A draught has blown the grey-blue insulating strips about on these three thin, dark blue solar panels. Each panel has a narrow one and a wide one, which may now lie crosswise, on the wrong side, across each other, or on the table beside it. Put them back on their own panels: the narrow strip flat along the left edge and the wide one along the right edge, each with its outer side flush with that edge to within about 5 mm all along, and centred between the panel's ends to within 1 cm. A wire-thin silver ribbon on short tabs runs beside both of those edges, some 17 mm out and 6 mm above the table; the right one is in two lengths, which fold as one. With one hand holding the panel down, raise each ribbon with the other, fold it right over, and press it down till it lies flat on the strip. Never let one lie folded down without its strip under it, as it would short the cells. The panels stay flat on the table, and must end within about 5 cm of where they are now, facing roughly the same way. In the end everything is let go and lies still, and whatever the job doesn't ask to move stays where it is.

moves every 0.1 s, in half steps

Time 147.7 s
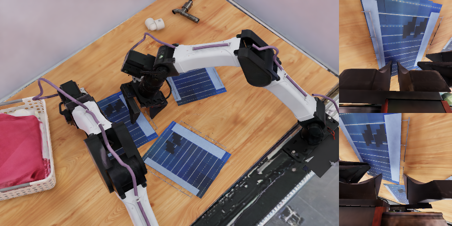C558 R468792428465594498582531548065 L443792411516587546577460550016

R485492522513504509490 L503520497
R484490521512504508494 L503520497
R488492516510502507491 L501520499
R487490515509502508495 L503520497
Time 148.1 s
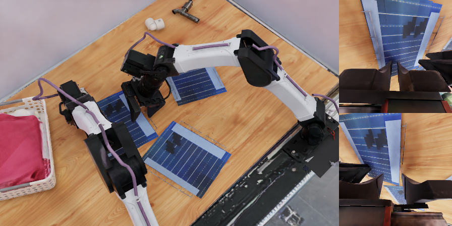C558 R467792430464593501582531548055 L443792411516587546577460550016

R489492512507502507500 L503520497
R489492509507502507500 L503520497
R492492509506502505500 L503520497
R493492510507502504500 L503520497
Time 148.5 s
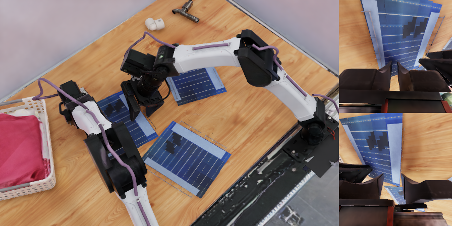C558 R466791430463593502582532548054 L443792411516587546577460550016

R496494510506502503500 L503520497
R499494504 L503520497
R500494503 L503520497
R501494501 L503520497
